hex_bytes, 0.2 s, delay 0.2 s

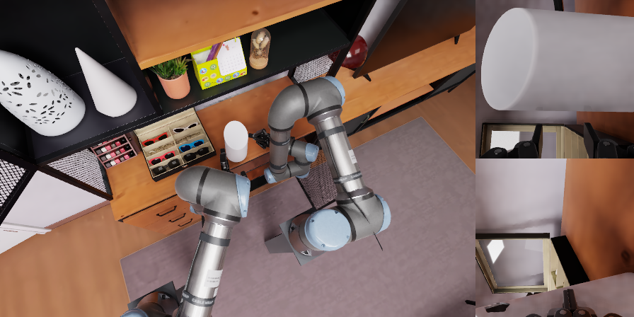R 63 1000 544, -86 27 43, 18 95 -25, 0. L -68 1000 449, -14 13 98, 8 99 -12, 44. Camera 644, 0 92 39, 100 0 0

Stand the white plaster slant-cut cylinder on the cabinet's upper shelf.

7F17FC810800800800FE880E7FF8128008008007F6
